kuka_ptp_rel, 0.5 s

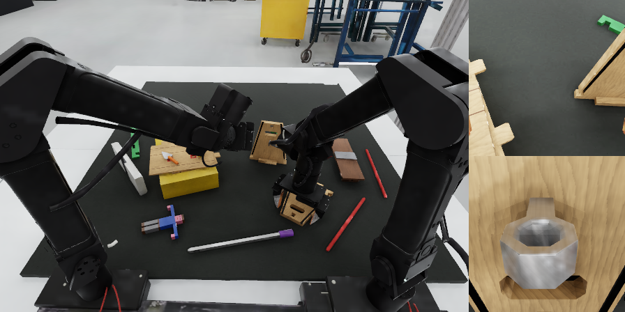R joints 29 101 50 -43 -6 60, 216 -151 14, -11 7 -99, -54 -84 0, 90. L joints -49 91 53 -1 -34 -26, 349 28 169, 84 -13 -54, -14 -99 2, 89. Camera -208 -4 563, 76 3 -65, 4 -100 0

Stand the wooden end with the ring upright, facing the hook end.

R: PTP_REL {A1 0.41, A2 0.04, A3 -0.08, A4 0.24, A5 0.15, A6 0.43}
R: GRIP(49.3)
L: GRIP(89.8)
